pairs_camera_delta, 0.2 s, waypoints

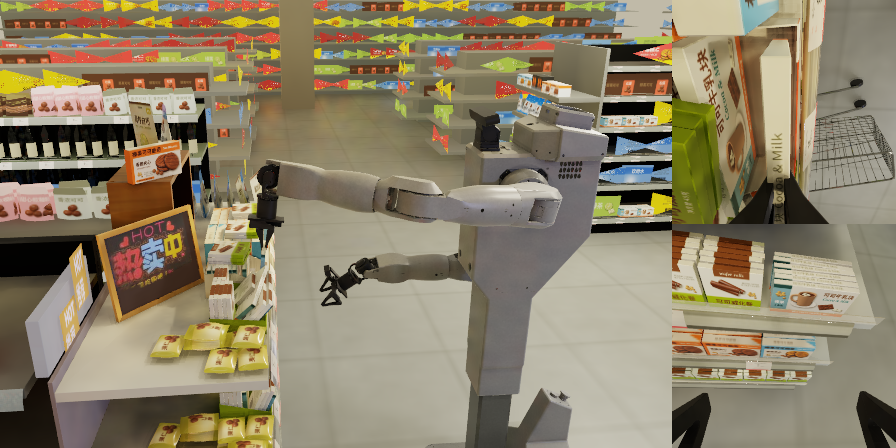R -50 288 2419, -80 55 24, -8 -49 87, 89. L -207 69 1753, -9 98 18, 99 7 11, 6. Base. Camera 768, 0 -94 -34

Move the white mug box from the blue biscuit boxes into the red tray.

R: position x=+0 y=+0 z=+0 | L: position x=-1 y=+0 z=+4 rotation rx=+0.0 ry=-0.1 rz=+0.2 grip=-3
